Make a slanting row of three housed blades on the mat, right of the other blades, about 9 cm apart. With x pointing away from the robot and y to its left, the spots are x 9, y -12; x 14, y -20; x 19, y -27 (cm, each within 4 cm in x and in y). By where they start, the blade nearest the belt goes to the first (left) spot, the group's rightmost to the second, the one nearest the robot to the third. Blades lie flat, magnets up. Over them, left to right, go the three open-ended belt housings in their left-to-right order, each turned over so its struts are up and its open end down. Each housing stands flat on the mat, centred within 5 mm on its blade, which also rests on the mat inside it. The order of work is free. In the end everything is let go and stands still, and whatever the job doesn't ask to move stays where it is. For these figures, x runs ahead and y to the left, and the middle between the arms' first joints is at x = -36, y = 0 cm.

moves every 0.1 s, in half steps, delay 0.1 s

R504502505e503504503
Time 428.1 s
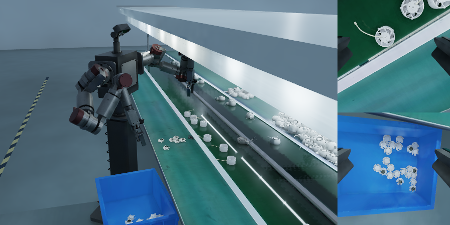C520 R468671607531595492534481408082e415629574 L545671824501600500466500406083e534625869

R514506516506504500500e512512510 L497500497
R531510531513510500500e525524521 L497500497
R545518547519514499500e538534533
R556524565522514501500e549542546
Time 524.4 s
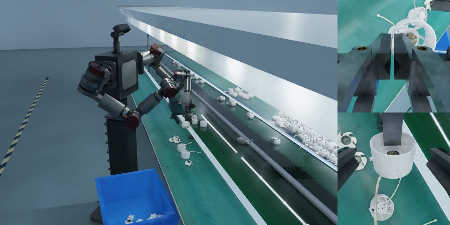C520 R528677698535583544592478468073e453647644 L531681703495576436474437427003e526639818

R496492489518498496500 L496498499501484515500
R494492489519496495500 L494498502502482516500
R496494489521496494500 L494496500502480516500
R497496491519496495500 L494496500503482514500
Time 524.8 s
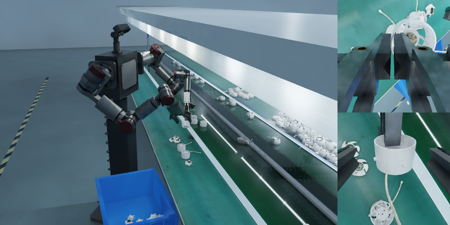C520 R527675697537575555592478468073e448651641 L530680703494576436490435424003e525640817

R497498491521498494500 L494496500502484516500
R497498491524496491500 L494496500498484518500
R495500491521496494500 L494498500499484515500
R495500493519498495500 L496500499490492514500
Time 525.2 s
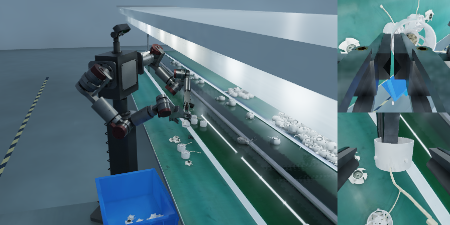C520 R527673695539563568592478468073e441656637 L529679703494576435507435424003e524642817

R498498494521496492500 L497498499481498513500
R498500494518498496500 L501504502485498512500
R498500494518498496500 L501504502483502511500
R498500494519496495500 L500502500476504511500
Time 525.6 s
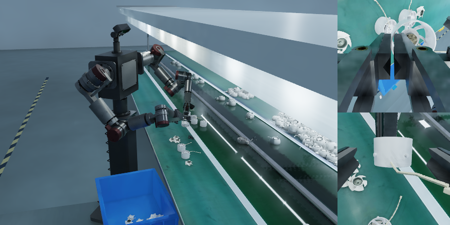C520 R527673694540551577592478467073e437658636 L528678702488566426512427433003e521647823

R499500496516498496500 L499504503481502511500
R499498496518496496500 L499506503478502515500
R499498496523494494500 L499502498469506515500
R501500496525496493500 L499504498468504518500
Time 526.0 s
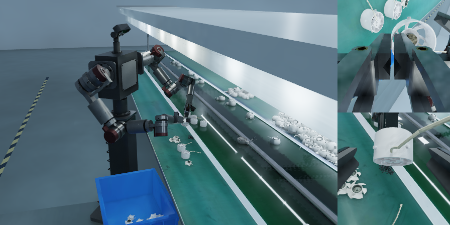C520 R526672694538538584592478468073e434659635 L528678702480550416513416447003e517652830

R501500497525496493500 L499500496468504518500
R502498499525496493500 L497500497468506518500
R502498499525496493500 L496498495469506520500
R502498499516498496500 L496496495482502515500
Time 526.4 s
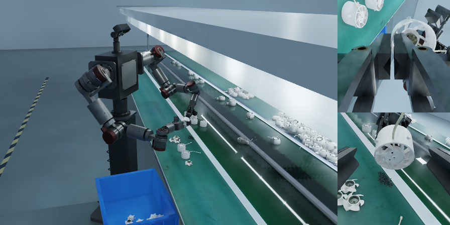C520 R526673693537519591592478467073e434659634 L529679702472526407519407468003e512656832

R502496499514498497500 L495492493483504513500
R502498499517496494500 L496494495476506511500
R502498499516496496500 L496492495481504513500
R502496499512498498500 L497492492485504512500
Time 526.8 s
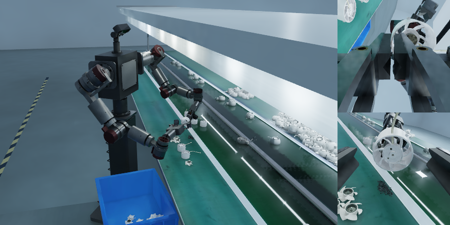C520 R526673693535507593592478467073e436658633 L528679701468510406525405482003e511656827

R502496499510498498500 L498492494486504509500
R502498499506498498500 L499492496494502507500
L499492496
hold
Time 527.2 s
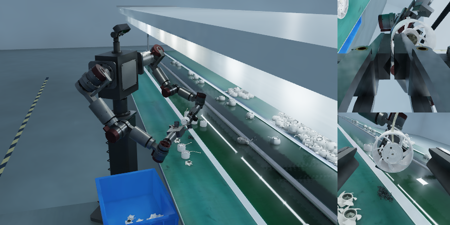C520 R527672693534501594592478467073e439656631 L528678700466502406529405488003e513655822

hold
hold
R501500504
R503500508
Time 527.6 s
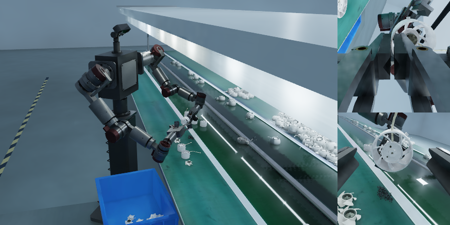C520 R527672693534501594592478467073e439656632 L528678700466502406529405488003e513655822

R505500513
R506500517502500499500
R505498519
R505498519
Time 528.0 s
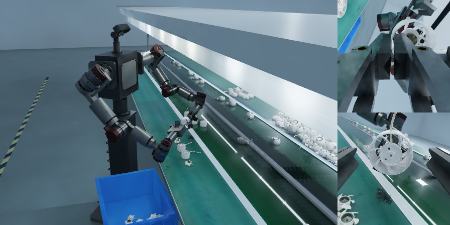C520 R528672695534500594592478467073e440656632 L528678700466502406529405488003e513655822

R505500515
R504500511
R502500506500500500495
R501500502500500500495
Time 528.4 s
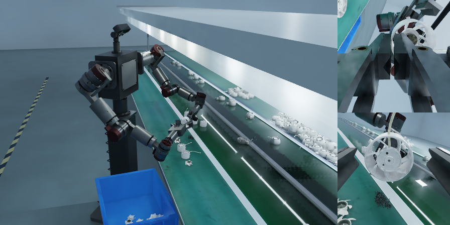C520 R529672698534499594592478466072e440655634 L527678700466501406529405488003e513655822

R500500500500500500489
R500500500500500500489
R500500500500500500489
R500500500500500500489
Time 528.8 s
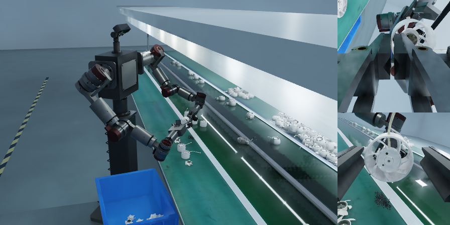C520 R529672698534499594592478466060e440655634 L528678700466502406529405488003e513655822

R500500500500500500489
R500500500500500500489
R500500500500500500489
R500500500500500500489
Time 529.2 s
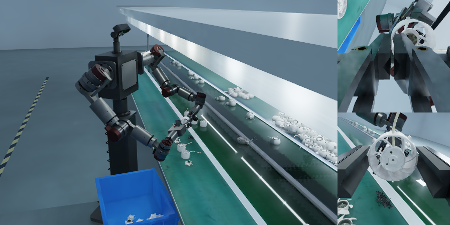C520 R529672698534500594592479467050e440655634 L528678700466501406530405488003e513655822

R500500500500500500495
R500500500500500500495
R500500500500502500495 L498500501500500500524
R500500500500502500505 L500500500500500500524
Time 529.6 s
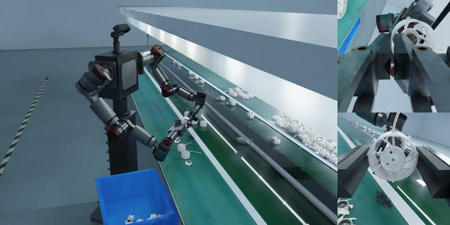C520 R529672698535500594592478466050e440655634 L528678700466501406529405488011e513655822

L500500500500500500515
hold
hold
hold
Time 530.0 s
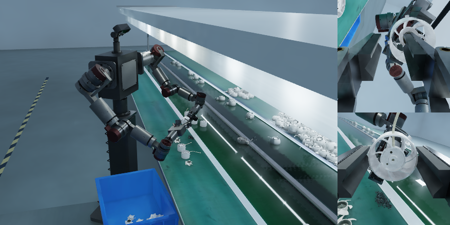C520 R529672698535500594592478466050e440656634 L528678700466501406529405488025e513655822

hold
R498500494 L502500506
R497500491 L503500509
R496500484497500503500 L505500513
R495498481494502507500 L507498519
R495500487494502502500 L505500513
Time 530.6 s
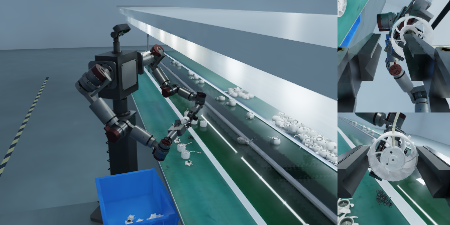C520 R528671696535501594592480466050e439656634 L528677702466501406529405488025e513655823

R496500489486504507500 L503498509
R497496486480506516500 L504494511
R497498491484504508500 L503496509
R497498491481506511500 L503496509
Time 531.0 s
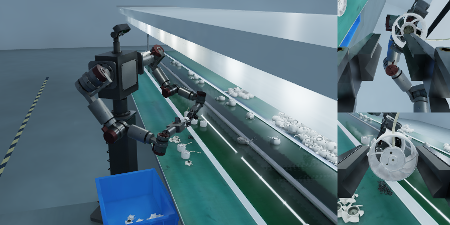C520 R528670693538513592592484465050e435659634 L529676704466501406529405488025e513655826

R497494486473508519500 L503494509
R498494488470508517500 L503492509
R498496488470508517500 L503492509
R500492487470506517500 L503492509
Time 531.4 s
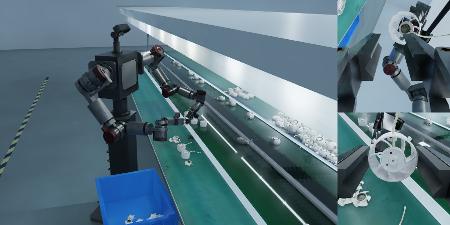C520 R527670691539538584592492461050e436658634 L530675706466501406529405488025e513656828

R500490487468506518500 L503492508
R500488489468508518500 L502494506
R504488492470508517500 L502492506
R504488494472508517500 L501492504
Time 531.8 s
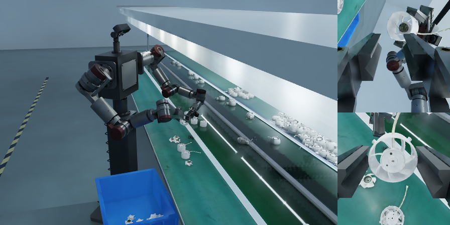C520 R526669689536559572590497457050e443653633 L530673708466501406529405488025e513656829

R502486495472506517500 L501492504
R503488497479504512500 L501494502
R504488499486504507500 L500496500
R502494499493502505500
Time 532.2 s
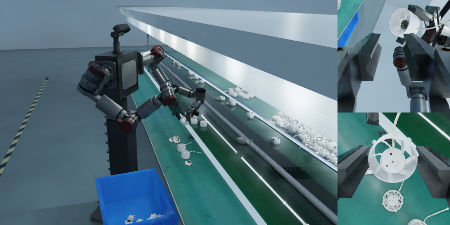C520 R527667687532575558588499453050e453646634 L530671708466501406529405488025e512656830

R503496501
hold
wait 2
R507512489497504503500e504496499
R521544458488516513500e509490497
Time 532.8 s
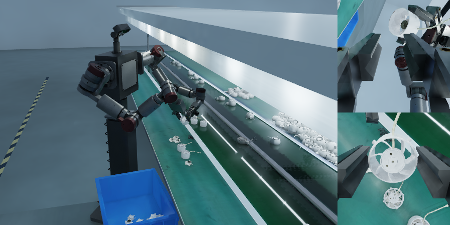C520 R527668687531577556587500451050e455643634 L530671708466501406529405488025e512656830

R536582419477528525500e518480491
R539608379467538533500e523472487
R527614347459544534500e524470485
R508606331457542533500e522470485
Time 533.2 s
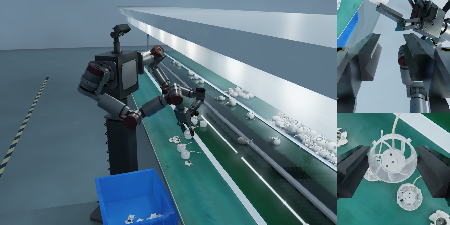C520 R533686667524591534573506432050e458640633 L530671708466501406529405488025e512656830

R491586335457536528500e520470486
R481558362463528522500e516476490
R485530414477516513500e511484494
R494510466491506505500e505492496
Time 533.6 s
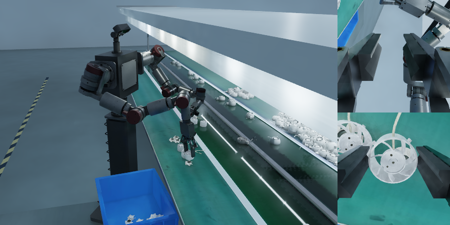C520 R531703636510599502554496416050e462635631 L530671708466501406529405488025e512656830

R500502494
hold
hold
hold
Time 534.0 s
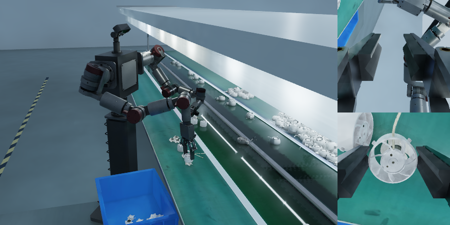C520 R531704634509600500553495416050e462634630 L530671708466501406529405488025e512656830

R501500497
R502502495
R502508495
R502512495
R501516497
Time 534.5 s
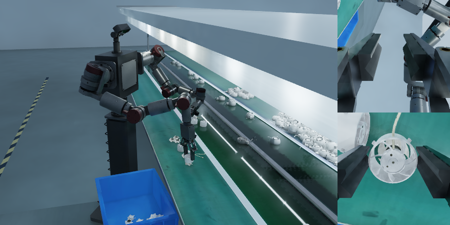C520 R531705633509600500553495415050e463634630 L530671708466501406529405488025e512656830

R502518499
R500516500
R500512500
R500510500
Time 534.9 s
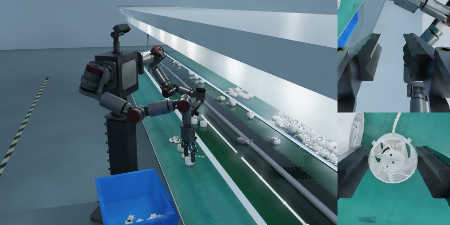C520 R532708632509600499553495415050e462634630 L530671708466501406529405488025e512656830

R498506501e498504513
R497504499500500500514e498502511
R499502503500500500512
R500500500500500500508
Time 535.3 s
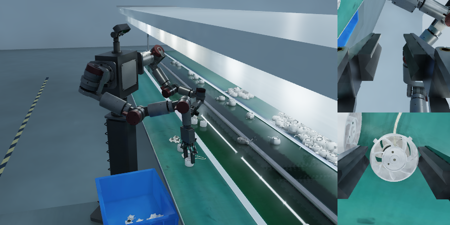C520 R531709632509600499553495415057e462635631 L530671708466501406529405488025e512656830

hold
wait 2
R500496500
R500492500
R500482500500500500506
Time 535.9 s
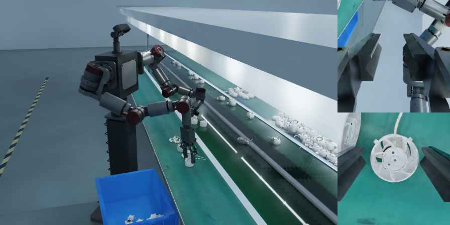C520 R531709632509600499553495415061e462635631 L530671708466501406529405488025e512656830

R500474500500500500506
R502472499500500500508
R502472499500500500506
R502470499500500500507
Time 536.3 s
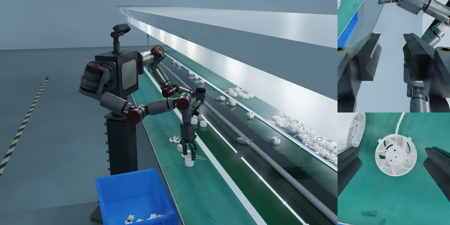C520 R531704633508600499553495416068e463633632 L530671708466501406529405488025e512656830

R500470500500500500505
R500478500500500500505e504494511
R502486499e502496512
R501494504
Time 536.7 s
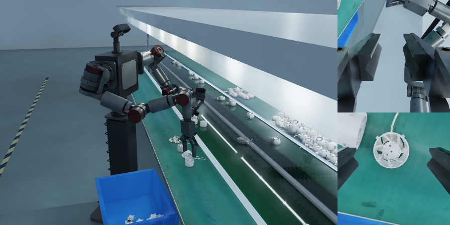C520 R531699632508600499553495415074e464631632 L530671708466501406529405488025e512656830

hold
hold
hold
R498500501504506501500
R496498501507512502500
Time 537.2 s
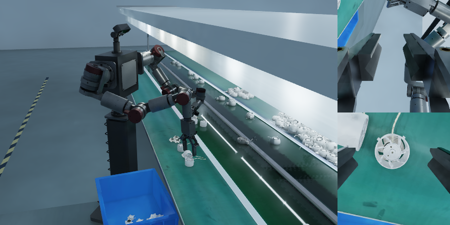C520 R532698632508600499552495415075e464631632 L530671708466501406529405488025e512656830

R495498504510520505500
R493498505515528505500
R493496505517532505500
R493496505517532506500
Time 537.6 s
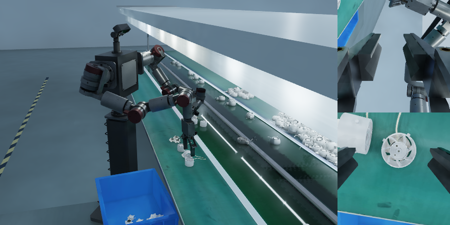C520 R530698633506600507536504407075e465629631 L530671708466501406529405488025e512656830

R493496505517532506500
R495496504517532506500
R493498505517532506500
R493496505517534506500
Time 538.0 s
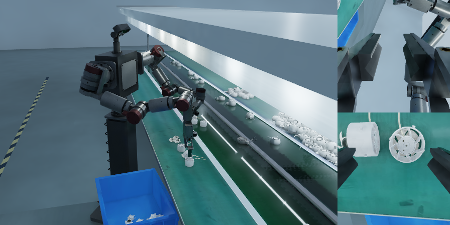C520 R529697635504598519512518402075e465628628 L530671708466501406529405488025e512656830

R491498505517532506500
R492498503515532507500
R492498503515532507500
R493498505517530505500
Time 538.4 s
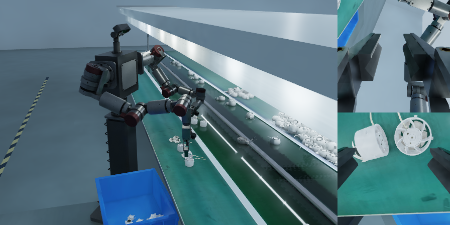C520 R528696636506595530485531406075e463629625 L530671708466501406529405488025e512656830

R493500505515532507496
R495502504516530509500
R498502505517530511500
R499502504516530513500e501494496
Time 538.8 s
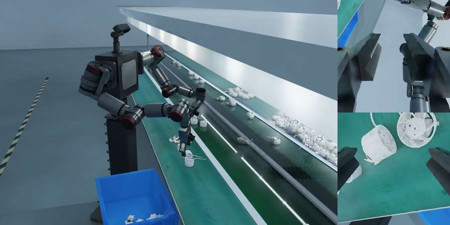C520 R527696637508591540461540417072e462631623 L530671708466501406529405488025e512656830

R500500506516530513500e501494496
R501498508516530513500
R501500504508516505500
R501500502508516505500
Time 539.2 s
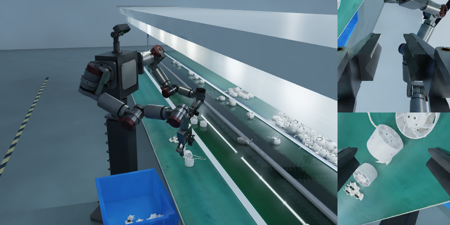C520 R527696638510587548440544433072e461631621 L530671708466501406529405488025e512656830

R499502504512526510500
R501502502509518507500
R501502502509518507500
R501500504513526512500
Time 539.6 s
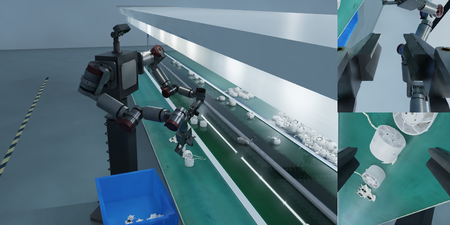C520 R527696639512584552429544445072e460632620 L530671708466501406529405488025e512656830

R499502504510518509500
R499500504509518507500
R499500504514526510500
R499502503511518507500
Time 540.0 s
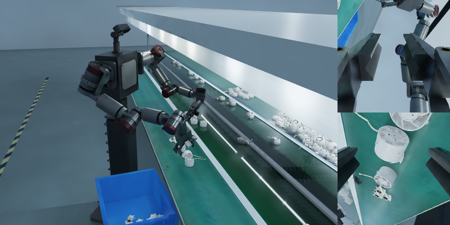C520 R527696640516581557418542462072e459633620 L530671708466501406529405488025e512656830

R499502504509518507500
R502500506512524510500
R499502504508516505500
R499502503506510504500
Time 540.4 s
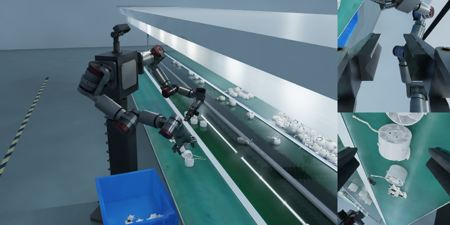C520 R527696640520577560411540479072e457636620 L530671708466501406529405488025e512656830

R499502504507512506500
R501500502503506503500
R498502501
hold
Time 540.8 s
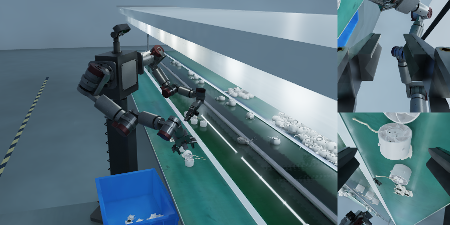C520 R527696641521576562408538485072e456637621 L530671708466501406529405488025e512656830

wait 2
R501504502
R501508504
R503514508498502501500
R504520511
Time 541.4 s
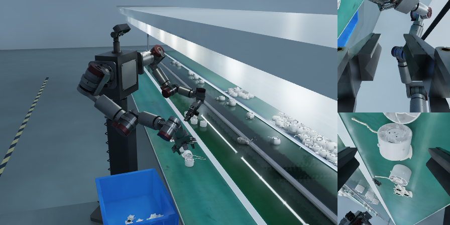C520 R528697641521576562408538486072e456637621 L530671708466501406529405488025e512656830

R505522513501500502500
R505522513
R505522513
R505518513
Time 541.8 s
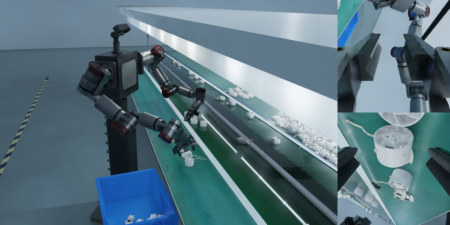C520 R529702644521576561408537486072e456638622 L530671708466501406529405488025e512656830

R503516514
R503518514
R505518513
R505516513
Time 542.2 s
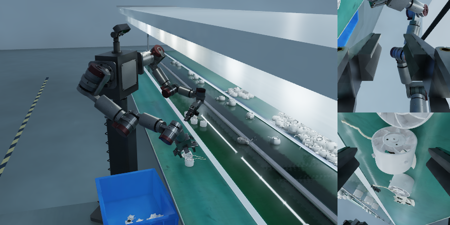C520 R530706647521576561408537486072e455639623 L530671708466501406529405488025e512656830

R502512510
R501508508
R501504504501500502492
R501500502501502502492
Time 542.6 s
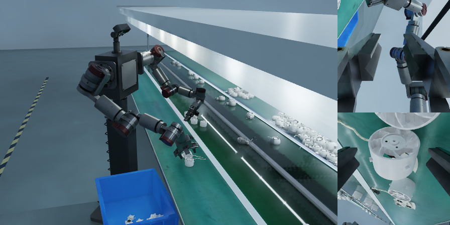C520 R530708649520576562408536486069e455639624 L530671708466501406529405488025e512656830

R500498500500500500484
R500500500500500500484
R500500500500500500484
R500500500500500500484
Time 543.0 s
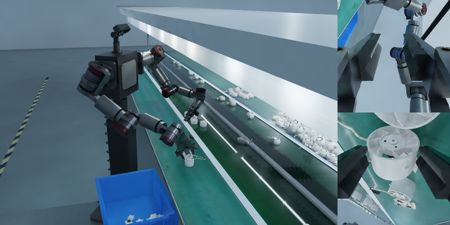C520 R530708649521576561408536486052e455639624 L530671708466501406529405488025e512656830

R500500500500500500484
R500500500500500500492
R500500500500500500492
R501500496500500500492
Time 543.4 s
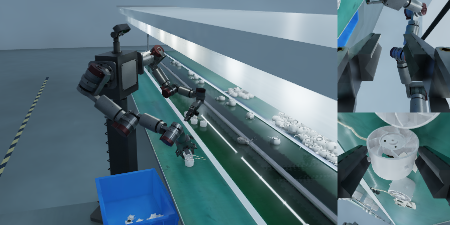C520 R530708649521576562408536486051e455639624 L530671708466501406529405488025e512656830

R502500493
R503498490
R502496487
R502488489
